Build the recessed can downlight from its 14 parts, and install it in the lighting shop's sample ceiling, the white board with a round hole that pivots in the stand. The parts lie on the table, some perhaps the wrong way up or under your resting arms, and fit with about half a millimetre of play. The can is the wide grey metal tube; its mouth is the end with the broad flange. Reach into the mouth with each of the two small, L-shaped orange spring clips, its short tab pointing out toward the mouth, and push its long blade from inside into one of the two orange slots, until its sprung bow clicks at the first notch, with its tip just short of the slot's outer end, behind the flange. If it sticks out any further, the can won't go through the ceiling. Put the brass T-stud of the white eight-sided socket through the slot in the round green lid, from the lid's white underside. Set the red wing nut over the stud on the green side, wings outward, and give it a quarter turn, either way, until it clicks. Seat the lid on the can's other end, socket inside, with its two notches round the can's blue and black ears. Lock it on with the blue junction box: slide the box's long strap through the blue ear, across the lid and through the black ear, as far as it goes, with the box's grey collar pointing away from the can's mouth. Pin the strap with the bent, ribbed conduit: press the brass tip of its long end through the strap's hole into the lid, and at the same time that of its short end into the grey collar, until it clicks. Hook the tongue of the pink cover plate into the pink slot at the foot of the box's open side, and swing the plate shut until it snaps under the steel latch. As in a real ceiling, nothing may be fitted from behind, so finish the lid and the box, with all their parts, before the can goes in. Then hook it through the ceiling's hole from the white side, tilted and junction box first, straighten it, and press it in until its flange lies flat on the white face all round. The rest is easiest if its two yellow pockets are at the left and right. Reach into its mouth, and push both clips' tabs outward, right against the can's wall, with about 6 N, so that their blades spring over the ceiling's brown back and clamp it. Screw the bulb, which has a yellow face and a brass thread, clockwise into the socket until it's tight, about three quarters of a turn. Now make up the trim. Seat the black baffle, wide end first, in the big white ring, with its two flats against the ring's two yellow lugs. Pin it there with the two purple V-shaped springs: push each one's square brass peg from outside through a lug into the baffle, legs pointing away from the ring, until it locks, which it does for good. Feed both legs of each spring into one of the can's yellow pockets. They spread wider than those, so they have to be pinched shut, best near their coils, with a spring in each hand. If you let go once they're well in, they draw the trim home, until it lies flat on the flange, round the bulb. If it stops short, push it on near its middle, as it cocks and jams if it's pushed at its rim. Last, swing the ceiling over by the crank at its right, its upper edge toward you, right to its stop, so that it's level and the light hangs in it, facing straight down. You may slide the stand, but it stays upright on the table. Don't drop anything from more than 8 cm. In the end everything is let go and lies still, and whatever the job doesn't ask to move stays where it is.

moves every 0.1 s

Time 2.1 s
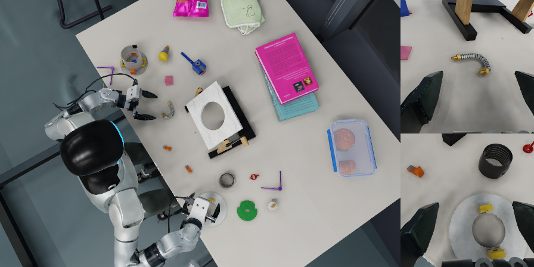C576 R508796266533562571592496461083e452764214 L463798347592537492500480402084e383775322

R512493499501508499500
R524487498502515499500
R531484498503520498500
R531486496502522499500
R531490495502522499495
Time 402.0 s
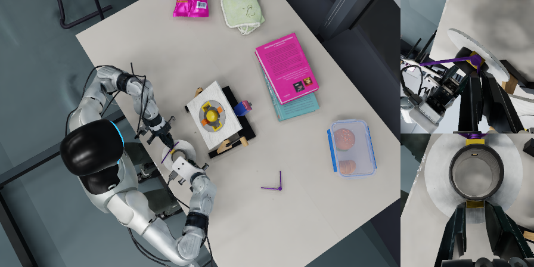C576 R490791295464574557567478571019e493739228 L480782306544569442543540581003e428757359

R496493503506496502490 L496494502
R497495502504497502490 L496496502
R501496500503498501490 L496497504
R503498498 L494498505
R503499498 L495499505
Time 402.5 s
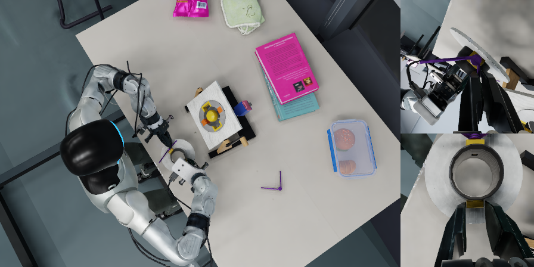C576 R489789296461570560564474572019e493739228 L479780306545566440544542579003e426756359

R503500497 L496501504
R503501497 L496502504
R503502497 L496503504
R503502497 L497503504
R503502497 L497503504
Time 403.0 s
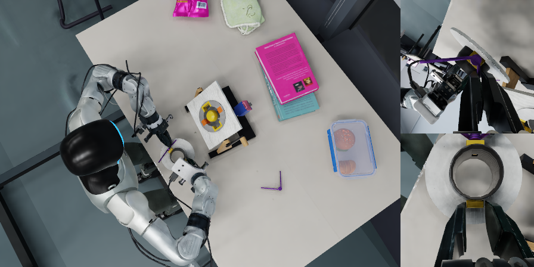C576 R489788296460569560563474573019e493740228 L478780307545566440544542579003e425756359

R503502496 L497503503
R503502496 L498502503
R503502497 L498502503
R504502497 L498503503
R504502496 L498502503
R504502496 L498502503
R504502496 L498502503
R504502496 L499502503
R504502496 L499503503
R504502496 L498503503
R504502496 L496501505502500502497
R504502496 L494500506503500503497
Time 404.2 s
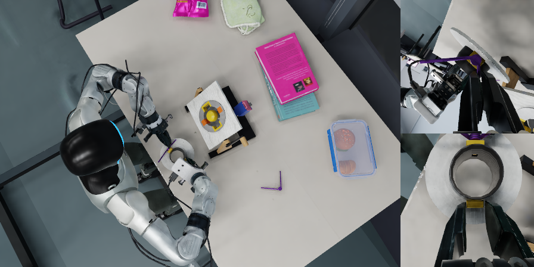C576 R489788297459568560563474573019e493740228 L478779307545566440544542579003e425755360

R505503496 L492500507503500504497
R506504495497502499490 L491501507503500504497
R507506494496502499490 L493502506502501504497
R508506493495503499490 L495503505502501503497
R510507492494504499490 L496505504502500502497
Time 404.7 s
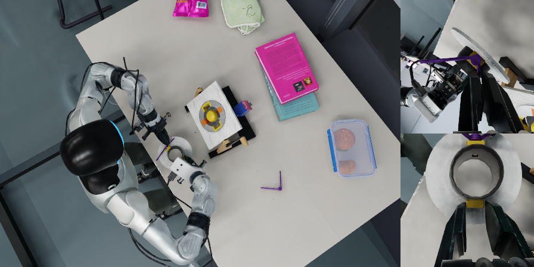C576 R487787298457566561562472573019e493740228 L476778308543567440543543579003e424753360

R510507491494504498490 L496505504503500502497
R510507491495504498490 L497504504503500502497
R510507492495504498490 L496504504503500502497
R510507491495503498490 L496504504
R510507491494503498490 L496504504
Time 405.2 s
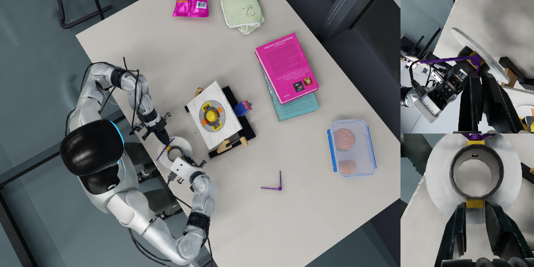C576 R487787298457566561562472573019e493740228 L476778308543568440543543580003e425753360

R510507491494504498490 L496505504
R510508491494504498490 L496505504
R510508491494504498490 L496505504
R510507491495504498490 L497505504
R510507491495504498490 L497505504
R510507492495504498490 L495503505503500502497
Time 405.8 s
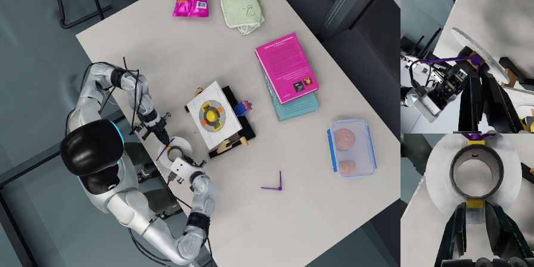C576 R487787298457566561562473573019e493740228 L476778308543568440543543580003e424753360

R510507492494504498490 L492502506503500502498
R510507491494504498490 L490501506503500502498
R511509490494504498490 L490501507504500502498
R513510490493504498490 L492502506504500502498
R514511489493505498490 L493503506504500503498
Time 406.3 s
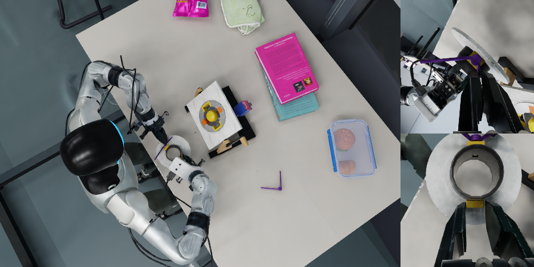C576 R486786299455564562561471574019e494740228 L475777308544568441542543580003e423752361

R515511488492506498490 L497505503503501502498
R515511488492506497490 L499506501503501502498
R515512487492506497490 L501508500503501502498
R514511489492506498490 L503508500503500502498
R513510490493505498490 L504507499
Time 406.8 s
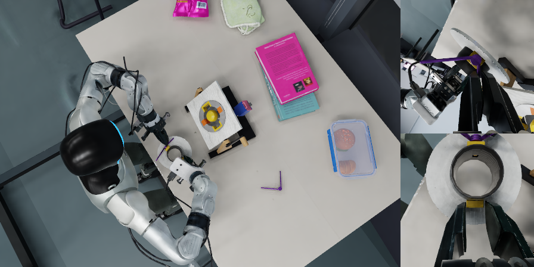C576 R487786298456566561562472574019e493740228 L476778308543569442542541581003e425752361

R512509491494505498490 L504507499
R510507492495504498490 L502505500
R509506493496503498490 L501503501
R508506494496503498490 L500502501
R508505494496503498490 L500502501
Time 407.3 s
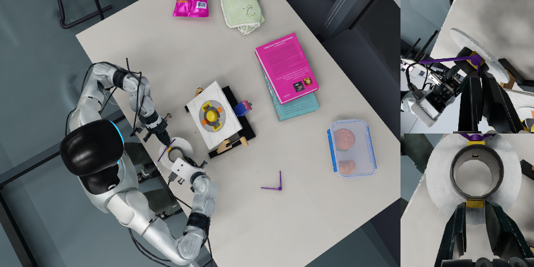C576 R488787297457567561562473573019e493740228 L477779307542570443541541581003e427753360

R508505494496503499490 L499502501
R508505494496503499490 L499502501
R508505494496503499490 L499502501
R508505494496503499490 L499502501
R508505494496503499490 L499502501
R508505494496503499490 L499502501
R507505494496503499490 L499502501
R507505494496503499490 L499502501
R507505494496503498490 L499502501
R504504496497503499490 L501503499
R501502499497502499490 L504503497
R498501501498501499490 L506504496
R495498504500500500490 L508503495
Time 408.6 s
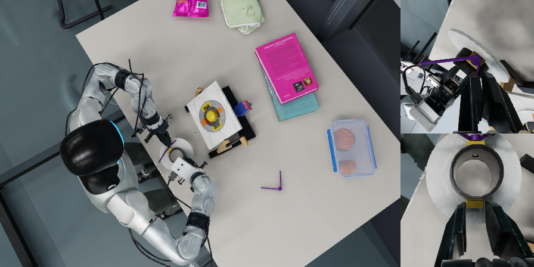C576 R489789296459570559564476573019e493740228 L478780307541572444541540582003e428753360

R492496506 L509501493498500499497
R489492509504497501490 L510500492
R488491510505496501490 L509498493497499498497
R487489510506495501490 L507497495497499499497
R487488511507495502490 L507496495497499498497
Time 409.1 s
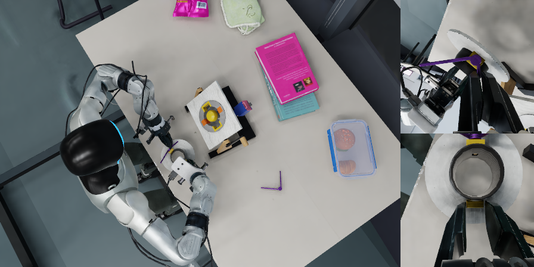C576 R489790296462573557566478572019e493739228 L479782306540573445541539582003e430754359

R487488511507495502490 L506496495497499498497
R490490508507495502490 L503495497497499498497
R493491506507494502490 L500494500497498498497
R495491505507494502490 L498493500497499498497
R498494502506496502490 L497494501
